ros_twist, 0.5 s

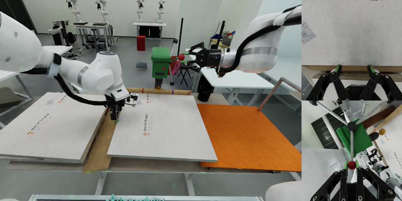R 543 -158 362, 36 92 -13, -39 2 -92, 33. L 426 168 70, 1 0 -100, -100 5 -1, 82. Camera -72 8 576, 79 -3 -62, -1 -100 3

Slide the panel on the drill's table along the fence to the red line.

right_twist: {linear: {x: 0.000, y: 0.000, z: 0.000}, angular: {x: 0.00, y: 0.00, z: 0.00}}
right_gripper: {position: 0.000}
left_twist: {linear: {x: 0.002, y: -0.111, z: -0.001}, angular: {x: 0.00, y: 0.00, z: 0.00}}
left_gripper: {position: 0.082}
